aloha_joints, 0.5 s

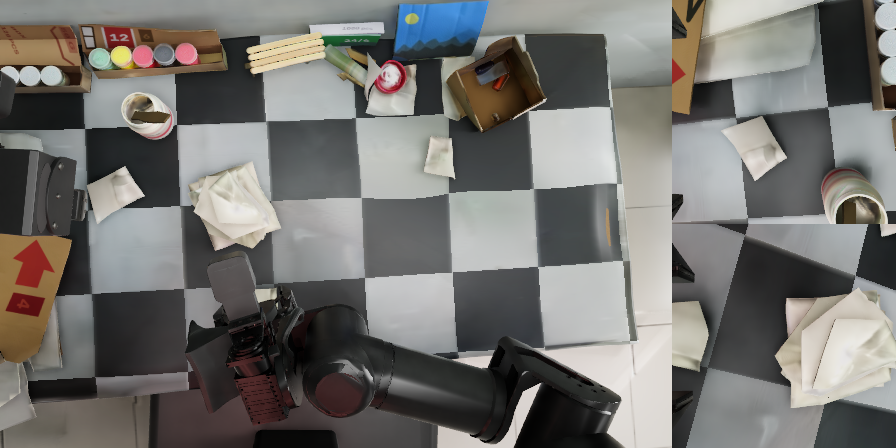R joints -5 -18 66 -109 -84 34 -82, 206 46 53, 29 6 -95, 21 -98 0, 78. L joints -43 56 -58 -88 128 72 61, 375 301 135, 0 0 -100, -18 -98 0, 105. Camera 301 -29 872, 1 -7 -100, -10 -99 7
[-0.746, 0.976, -1.020, -1.530, 2.231, 1.249, 1.056, 1.00, -0.086, -0.318, 1.146, -1.895, -1.466, 0.588, -1.429, 0.74]

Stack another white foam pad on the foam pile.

[-0.746, 0.976, -1.020, -1.530, 2.231, 1.249, 1.056, 1.00, -0.020, -0.335, 1.165, -1.922, -1.411, 0.523, -1.434, 0.74]
